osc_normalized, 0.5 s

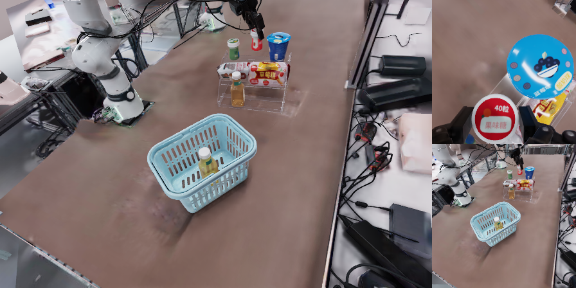R 542 386 272, 20 21 -96, 74 -67 1, 55. Camera 878 -606 743, -37 56 -74, 90 42 -13

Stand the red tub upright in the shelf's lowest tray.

[0.101, -0.324, 0.038, 0.001, 0.008, 0.221, 0.52]
